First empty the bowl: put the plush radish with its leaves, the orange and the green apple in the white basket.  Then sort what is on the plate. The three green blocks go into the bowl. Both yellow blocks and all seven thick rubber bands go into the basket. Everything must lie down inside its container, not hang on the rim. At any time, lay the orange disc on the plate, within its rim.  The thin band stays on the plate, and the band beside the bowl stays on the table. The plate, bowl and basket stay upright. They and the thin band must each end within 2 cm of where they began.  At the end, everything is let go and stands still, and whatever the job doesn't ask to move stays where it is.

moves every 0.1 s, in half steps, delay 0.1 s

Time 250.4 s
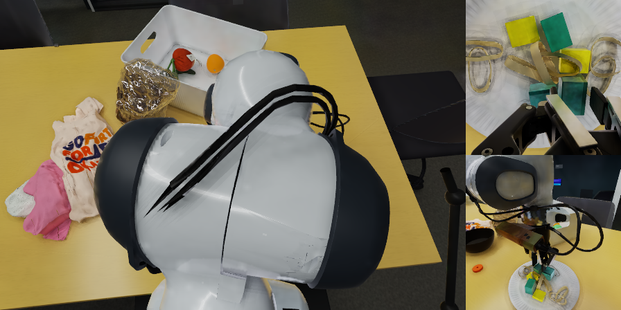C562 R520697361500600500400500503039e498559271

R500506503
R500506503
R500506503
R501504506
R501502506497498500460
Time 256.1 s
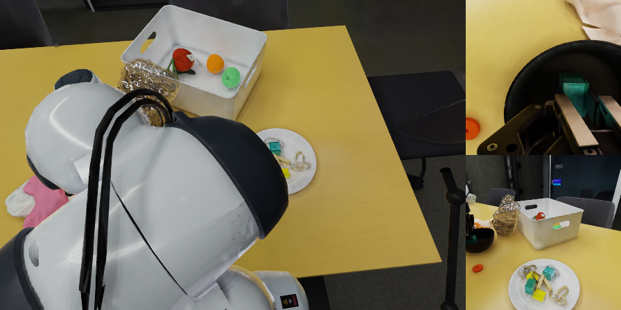C562 R427694343501600500434501575026e482558264

R482510506
R485502506
R485500506
R486500504
R488502503500500503514
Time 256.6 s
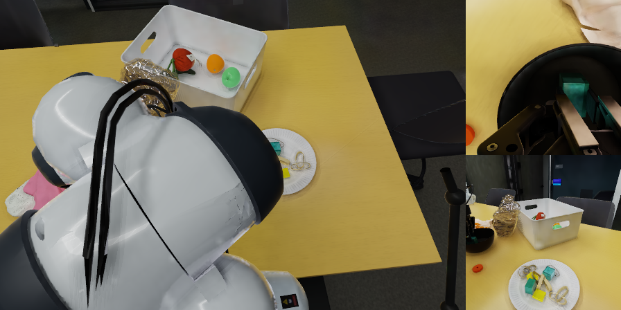C562 R426695344501600500434500575026e482559267

R492504501499500502511
R496504502499500502511
hold
hold
hold
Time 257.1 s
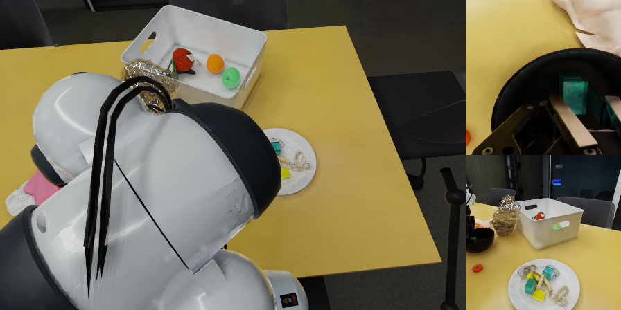C562 R425695344500600500434500575037e481559268

hold
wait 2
R506472499
R512446502
R548412510500496500500
R587384513498490499500
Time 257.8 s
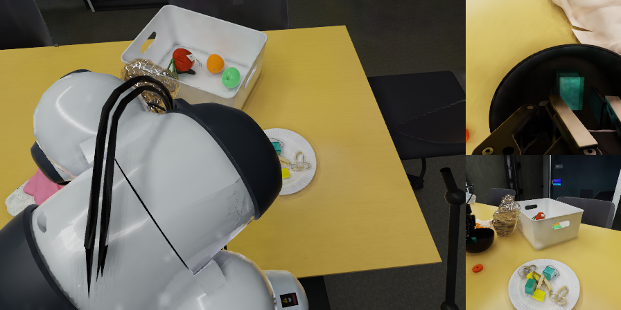C562 R425692346500600500434500575037e483558265

R630386519498480499500
R659398521500472500500
R678426521499462502500
R687450515497454500500
R687468512496444502507
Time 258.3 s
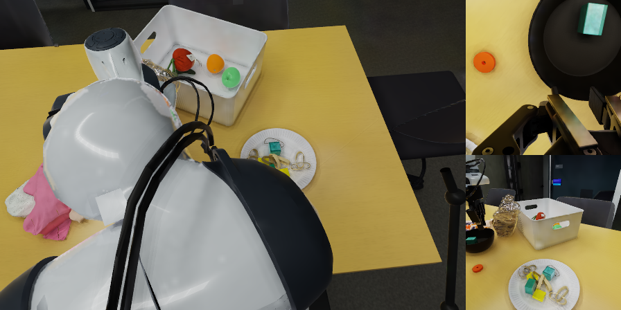C562 R448676354501600501424500565037e488557254

R685476514497436500507
R684482516497430500505
R686484517498426499500
R684488518497428498500
R685490521498430496500
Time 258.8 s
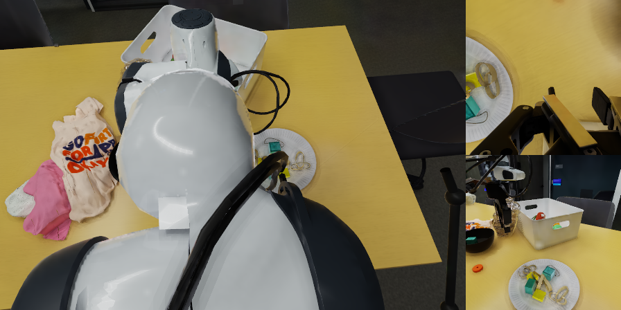C562 R486672361499600501404498527044e493556253

R681498529497438498500
R680510533497442498500
R668540536495452496500
R655568536495458496500
R613582531497470498500
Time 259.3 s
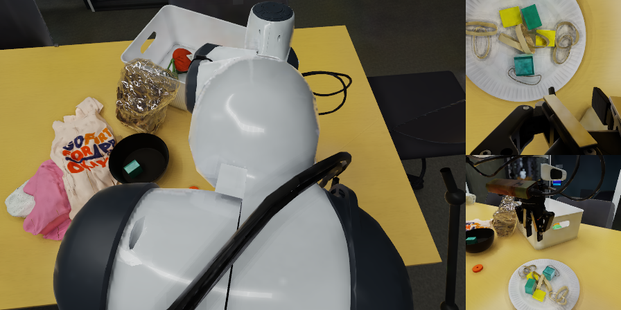C562 R518674366499600501400499496044e498557259

R574586526497480498500
R536560519498488499500
R512530514500492500500
R503506510
R499494507
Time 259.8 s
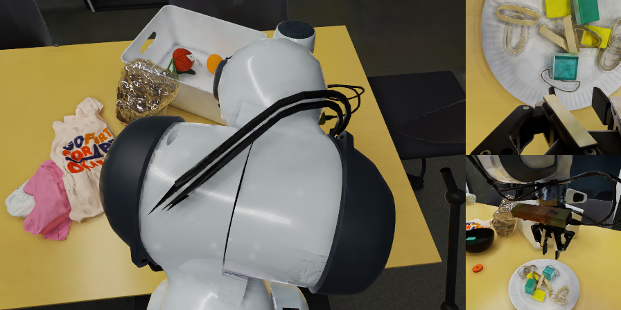C562 R528686368501600499401501488044e499559271

R499492504
R499494502
R497496500
R498496499
R498496499
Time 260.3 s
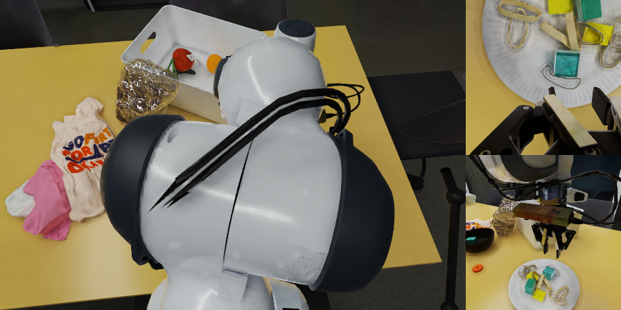C562 R528685369501600500401501487044e499559271

hold
hold
hold
hold
hold
